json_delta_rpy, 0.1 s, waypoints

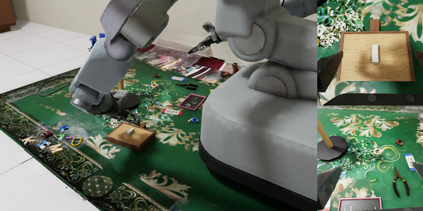R 312 -214 243, 82 11 -56, 13 -99 -1, 101. L 303 263 92, 8 -66 -75, -99 -11 -1, 101. Camera -365 993 696, 51 -71 -48, -81 -58 -1

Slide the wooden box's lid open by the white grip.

{"left": {"position": {"x": 0.7, "y": 20.5, "z": -0.5}, "rotation": {"roll": 0.9, "pitch": 0.2, "yaw": -0.3}}}
